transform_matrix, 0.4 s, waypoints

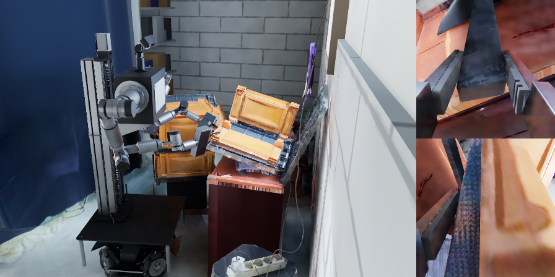R 369 152 146, 60 80 -6, 23 -10 97, 40. L 402 394 76, 90 -15 -42, -34 -84 -42, 30. Camera 509 -1778 840, -9 93 -34, 100 10 0
right matrix: -0.765 0.232 0.600 0.369 0.595 -0.099 0.797 0.152 0.245 0.968 -0.062 0.146; gripper: 0.040
left matrix: 0.291 -0.336 0.896 0.402 -0.515 -0.844 -0.149 0.394 0.806 -0.417 -0.419 0.076; gripper: 0.030

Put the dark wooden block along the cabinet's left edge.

right matrix: -0.765 0.229 0.602 0.369 0.597 -0.098 0.796 0.151 0.242 0.968 -0.062 0.146; gripper: 0.000
left matrix: 0.536 -0.345 0.770 0.443 -0.491 -0.870 -0.049 0.516 0.687 -0.352 -0.636 0.142; gripper: 0.000
